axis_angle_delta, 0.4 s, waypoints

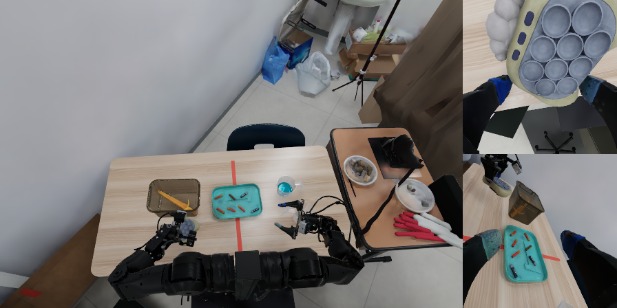R 237 -157 216, 26 96 2, 76 -22 62, 70. L 195 249 100, 17 -3 -98, -22 -97 -1, 81. Camera -109 45 1244, 53 -2 -85, -4 -100 0

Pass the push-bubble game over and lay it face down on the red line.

right position: -0.8 8.2 -0.6; rotation: -0.06 -0.79 0.61 26.5; gripper: 7.0
left position: 1.1 -6.3 3.8; rotation: -0.38 -0.56 -0.73 29.1; gripper: 4.0
